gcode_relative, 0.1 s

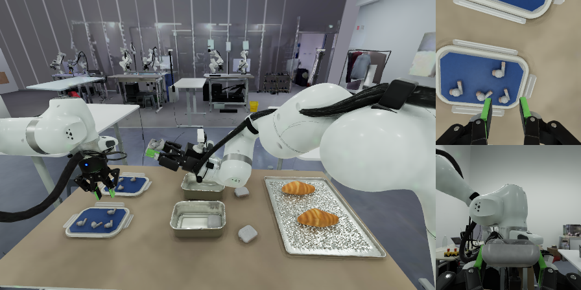R 461 172 297, -12 89 43, 99 14 0, 60. L 447 356 115, -1 -8 -100, 21 -98 7, 36. Camera -83 -43 575, 90 0 -44, 1 -100 1

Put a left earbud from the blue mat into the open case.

T1 G91 G1 X0.0 Y0.0 Z0.0 A0.0 B0.0 C0.0 S19.7
T2 G91 G1 X0.9 Y1.3 Z-13.0 A0.8 B-0.2 C-1.3 S36.4
